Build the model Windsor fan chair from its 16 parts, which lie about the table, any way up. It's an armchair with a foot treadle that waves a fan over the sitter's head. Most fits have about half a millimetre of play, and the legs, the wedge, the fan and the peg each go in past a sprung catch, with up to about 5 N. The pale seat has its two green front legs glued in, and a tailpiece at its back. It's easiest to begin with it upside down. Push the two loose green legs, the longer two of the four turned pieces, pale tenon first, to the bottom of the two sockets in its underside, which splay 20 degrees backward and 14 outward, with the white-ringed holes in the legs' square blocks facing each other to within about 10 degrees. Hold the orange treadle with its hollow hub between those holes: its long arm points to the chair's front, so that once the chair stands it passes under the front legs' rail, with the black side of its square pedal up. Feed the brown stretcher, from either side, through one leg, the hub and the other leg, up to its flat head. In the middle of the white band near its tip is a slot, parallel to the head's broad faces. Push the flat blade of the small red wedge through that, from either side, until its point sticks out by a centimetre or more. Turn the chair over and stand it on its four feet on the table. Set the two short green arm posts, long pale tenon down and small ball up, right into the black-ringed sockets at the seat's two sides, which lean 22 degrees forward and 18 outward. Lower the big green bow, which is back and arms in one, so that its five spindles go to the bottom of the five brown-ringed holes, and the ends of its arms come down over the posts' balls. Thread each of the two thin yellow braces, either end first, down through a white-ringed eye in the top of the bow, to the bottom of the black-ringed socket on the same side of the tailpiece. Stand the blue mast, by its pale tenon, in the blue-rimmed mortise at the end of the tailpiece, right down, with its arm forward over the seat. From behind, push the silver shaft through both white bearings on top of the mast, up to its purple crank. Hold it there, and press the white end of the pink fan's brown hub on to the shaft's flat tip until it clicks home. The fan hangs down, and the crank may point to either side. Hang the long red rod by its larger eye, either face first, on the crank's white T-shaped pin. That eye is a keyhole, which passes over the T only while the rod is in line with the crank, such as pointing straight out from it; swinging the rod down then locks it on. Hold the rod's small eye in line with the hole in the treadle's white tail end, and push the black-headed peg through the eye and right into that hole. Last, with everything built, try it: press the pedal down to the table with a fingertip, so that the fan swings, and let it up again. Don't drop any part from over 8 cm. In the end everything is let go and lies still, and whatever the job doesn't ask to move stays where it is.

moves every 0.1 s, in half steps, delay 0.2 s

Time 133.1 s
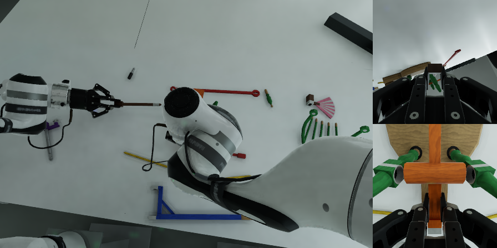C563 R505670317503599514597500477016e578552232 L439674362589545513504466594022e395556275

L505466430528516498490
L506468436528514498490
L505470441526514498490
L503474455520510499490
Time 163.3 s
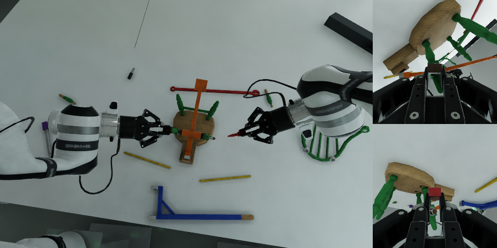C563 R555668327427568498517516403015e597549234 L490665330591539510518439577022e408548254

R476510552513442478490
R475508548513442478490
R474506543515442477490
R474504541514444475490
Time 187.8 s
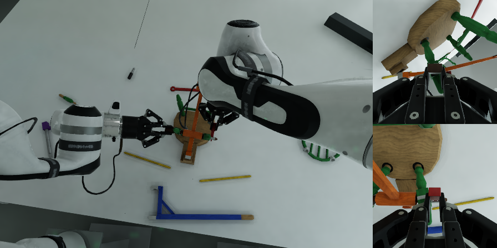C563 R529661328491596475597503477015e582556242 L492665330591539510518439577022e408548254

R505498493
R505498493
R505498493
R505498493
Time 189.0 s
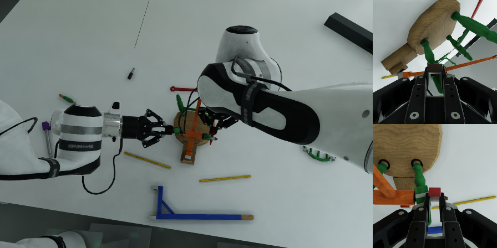C563 R528662326491596475597503477015e582555240 L492665330591539510518439577022e408548254

R505502491
R505502491
R504502489
R505502491
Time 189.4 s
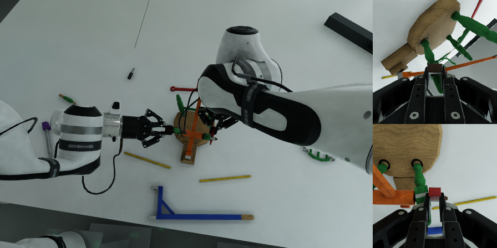C563 R528662326491597476597503477015e582555240 L492665330591539510518439577022e408548254

R505500493 L498504498
R505498495 L498504498
R505500495 L498504498
R503500493 L498504498
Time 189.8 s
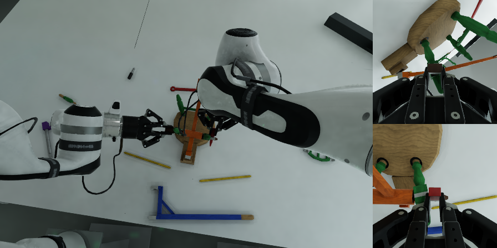C563 R528663325491596475597503477015e582554240 L492665330591539510518439577022e408548254

R503502493 L498504498
R503502491 L498504498
R503502491 L498504498
R503504491 L498504498
R502504489 L498504498
R502504489 L498504498
R502504489 L498504498
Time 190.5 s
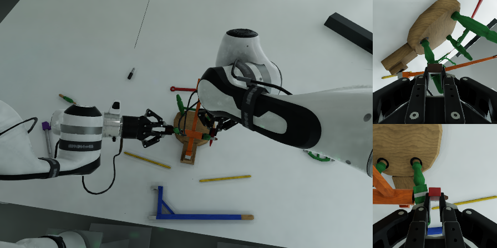C563 R528663325491597476597503477015e582554240 L492665330591539510518439577022e408548254

R502504489 L498504498
R502504489 L498504498
R502504489 L498504498
R502504489 L498504498
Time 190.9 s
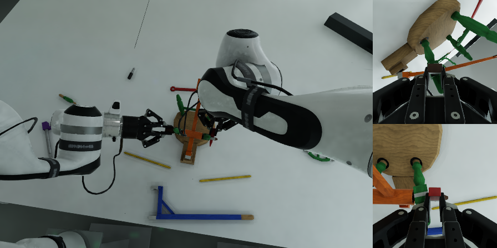C563 R528663325491597476597504477015e582554239 L492665330591539510518439577022e408548254

R502504489 L498504498
R502504489 L498504498
R502506488 L498504498
R502506488 L498504498
R502506488 L498504498
R502506488 L498504498
R502506488 L498504498
R502506488 L498504498
R502506488 L498504498
R502506488 L498504498
R500500500500500500490 L498504498
L498504498
L498504498
L498504498
L498504498
L498504498
L498504498
L498504498
L498504498
L498504498
L498504498
L498504498
R500500500500500500514 L498504498500500500514
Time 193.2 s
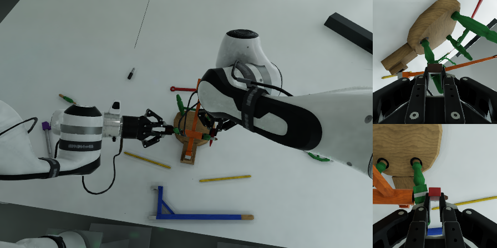C563 R528663325491597477597504477015e582554239 L492665330591539510518439577022e408548254

R500500500500500500512 L498504498500500500512
R500500500500500500512 L498504498500500500512
R500500500500500500505
L494498503
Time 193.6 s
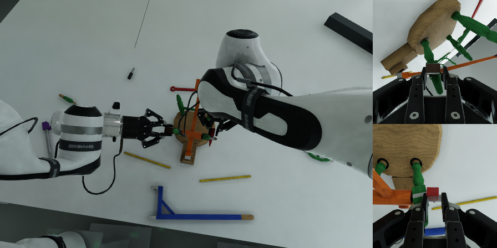C563 R528663325491597477597504477024e582554239 L492665330591539510518439577032e408548254

L492494503
L492494503
L492494503
L492494503
L492494503
L492494501
L494494501
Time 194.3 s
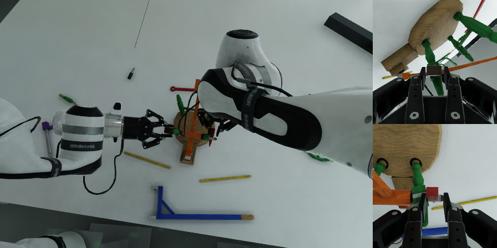C563 R528663325491597477597504477027e582554239 L492666330591539510518439577034e409548255

L496494499
L497496496
L499496496
L499498494
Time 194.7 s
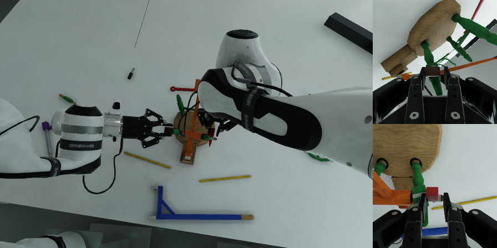C563 R528663325491597477597504477027e582554239 L492666330591539510518439577034e408548255

L499500494
L499502494
L499502494
L499502494
L499500494
L499500496
hold
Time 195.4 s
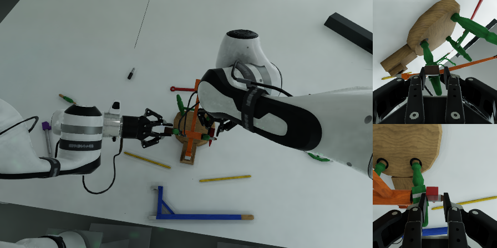C563 R528663325491597477597504477027e582554239 L492665330591539511518439577034e408548254

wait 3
R500494502 L496498499
R501490504 L491496497
R503476506 L477490496
R504462510 L465486495
R512442512 L452478489498504502500
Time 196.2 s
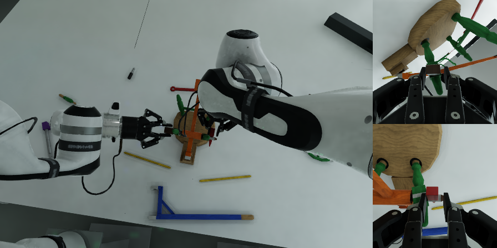C563 R528663325491597477597504477027e582554239 L491665330591539511517439577034e408548253

R520426513 L444472480497508505500
R546422507 L454468467494514511506
R569422499 L469468456491520518506
R574438496 L483474456491520518506
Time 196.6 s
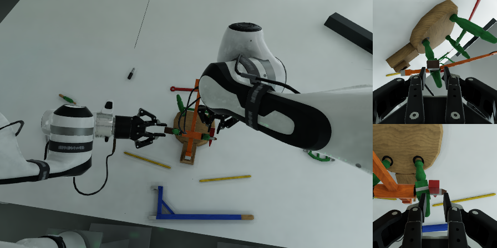C563 R528658325490597477597504477027e583553237 L486663329591540510519438576034e407547249

R585446489498498498507 L493480455489520520506
R594454479498496498507 L496488452489522522506
R603456472498496498507 L502494447490526526505
R608456469 L502496447490528528505
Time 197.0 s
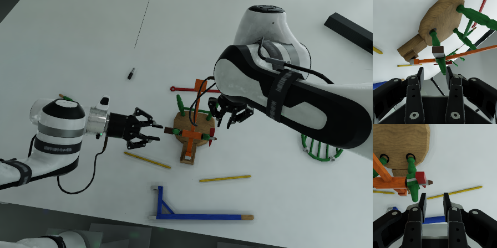C563 R535649325490597477597505475027e586550234 L483659324589545501528442576041e405545242

R610452466 L502496451493528530505
R610452464502494498500 L502494459493526530505
R610452464502494498500 L501494465495526529505
R608452465502494498500 L502494471497526531505
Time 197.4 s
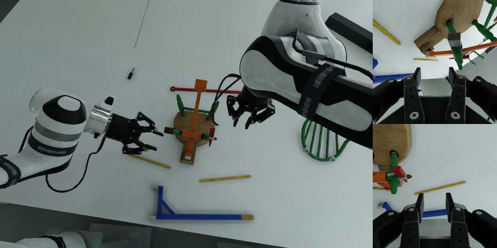C563 R547644322489597476597505474034e591548228 L483658316583555488544449574050e405545237

R608452465502494498500 L500494474499526531500
R608452465505492495505 L499494478499526531500
R608454465507490495505 L497494480501526530500
R606454463509490494505 L495494483501524532500
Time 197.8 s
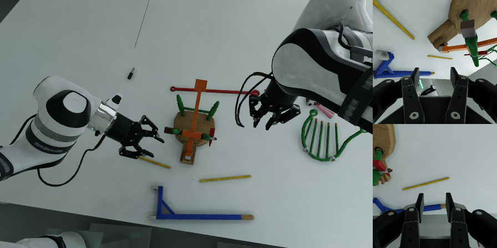C563 R560638318489597477597505475034e596545220 L482657309573565477560457568055e405545233

R605452461511490494500 L496496488503524532508
R607452461513488494500 L496496490505524532508
R607452461515488494500 L495496495507524531508
R607452461515488494500 L496496499509524531500
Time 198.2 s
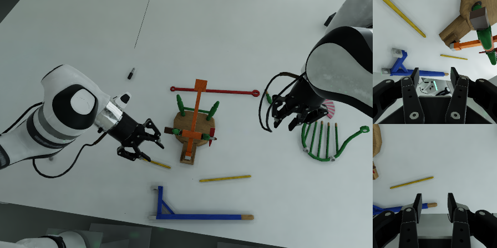C563 R573632315491598481597505477039e600543211 L481657305560574469573466559056e406545231

R606452463517488493500 L496494503511524531500
R606452465517488493500 L499494504511524531500
R604454467519488491500 L501494508513524530508
R604454469519488491500 L504496512515526530508
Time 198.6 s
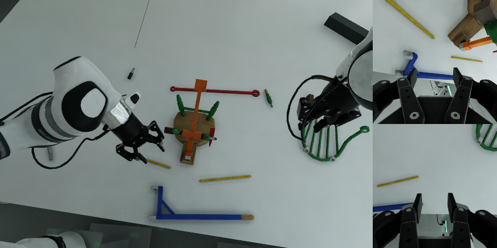C563 R587626311493599488598504481039e603543200 L480657303545582466584474548064e406545230

R595458473517490491500 L506496513514524526507
R583464477515490494500 L513498518519526527500
R574468480515492494500 L518500523523530529500
R553478488511494494500 L529502530529532530500
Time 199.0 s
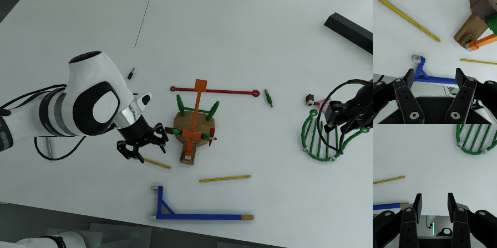C563 R601619306496600495599503486039e606544189 L480657302528591468592483534072e408545230

R537484492507494495500 L542506536533534527500
R526490496505494495500 L559510539536534523500
R524492500503496493500 L569514542537536518505
R524492500503496493500 L583518539536536512500
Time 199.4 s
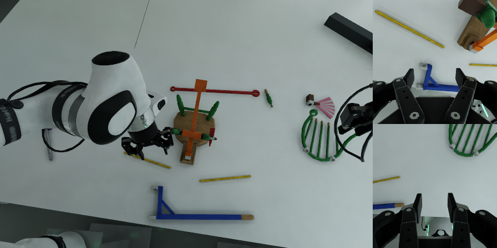C563 R606617304496600499599503487039e607545184 L481657303510597479598493517072e409546229

R522492501503496493500 L591520538538536508500
R518490501503496495500 L602522530537536504500
R514492500 L611524525536536500500
R508494499 L606544518530532497500
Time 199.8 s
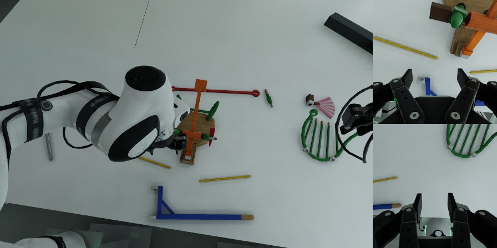C563 R608617304498600500599502488039e607545184 L489659306500600498600500498077e411546230

R502496498 L599562513524528496500
L575556512513518494500
L556566509505510493500
L538566510501506494500
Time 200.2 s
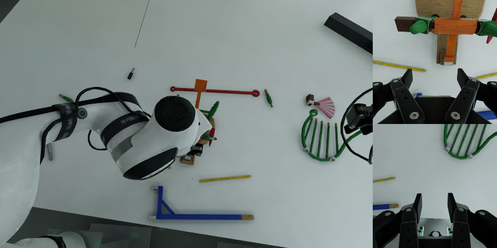C563 R609616304499600501599501489039e607545183 L499662308499599514599503484077e414546234

L530562511501504496500
L528558510
L528548510
L528538510501502494500
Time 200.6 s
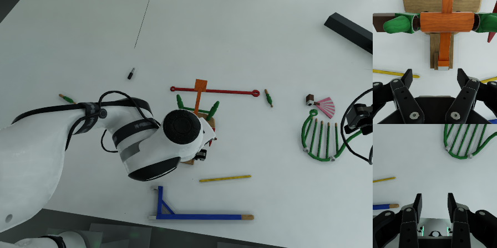C563 R609616304499600501599501489039e607545183 L503672308500599517598503480077e416547244

L526532510501500494500
L524528510501500494500
L524526510501500494500
L524526512501502494500
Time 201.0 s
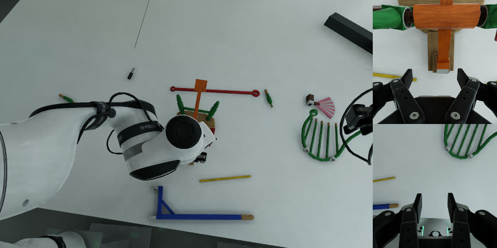C563 R609616304499600501599501490039e607545183 L503677307500599516598503480077e417548249

L522528513501502494500
L524526510501502494500
L524522510499500494500
L524516508499500494500
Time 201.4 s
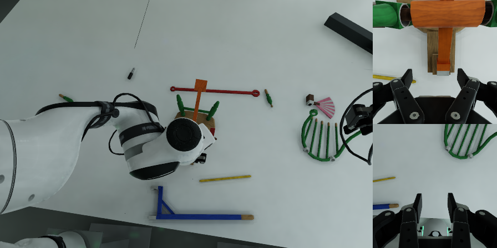C563 R609616304499600501599501490039e607545183 L503679308500599517598503479077e418549251

L524510510499500494500
L526508510501502494500
L526506510501502494500
L524508508
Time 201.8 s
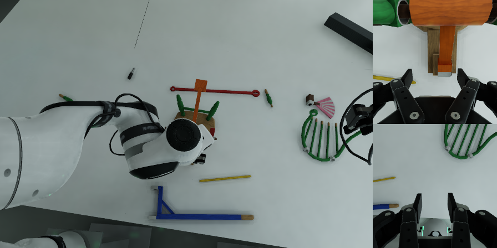C563 R609616304499600501599501490039e607545183 L503681307500599516598503480077e418549252

L517506507
L513502506
L509500507
L505498503
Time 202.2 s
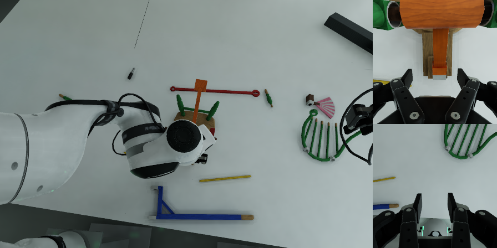C563 R609616304499600501599501490039e607545183 L505682308502599517598501479077e418550254

L500496502
L496496501
L496496499
L494498499
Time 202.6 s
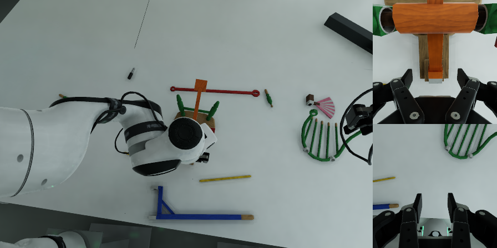C563 R609616304499600501599501489039e607545183 L507682309503599516598500479077e419550256

L494498499
L494498499
L494498499
L496498499
L496498499
L496498499
L496498499
L496496499
L496496499
L496496499
L498496498
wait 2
L497502496
L497502496
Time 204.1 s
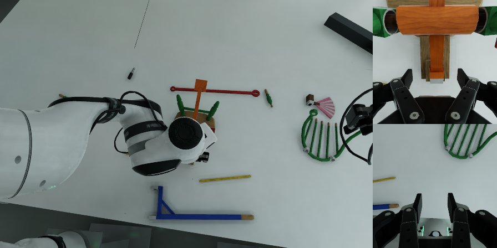C563 R609616304499600501599501489039e607545183 L506681309503599517598501479077e418550256

hold
hold
hold
hold
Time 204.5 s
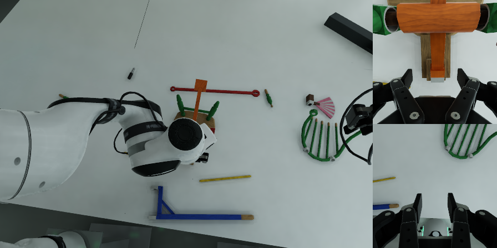C563 R609616304499600501599501489039e607545183 L506682309502599517598501479077e418550256

L502504502
L502510502
L503520504
L505528505
L507530507
L509534509
L513536508
L513540508
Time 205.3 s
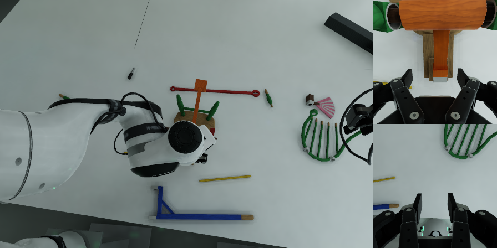C563 R609616304499600501599501489039e607545183 L505683309501598518598503479077e418550256

L515536506
L517534505
L519534503
L519530505
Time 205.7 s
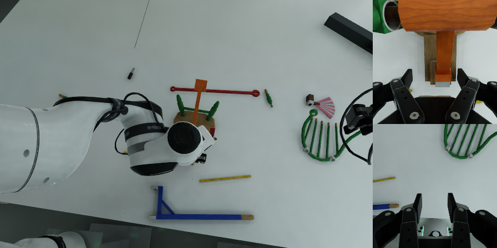C563 R609616304499600501599501489039e607545183 L504685310501598518598503479077e419551258

L519528503
L519524503
L519520505
L519518505
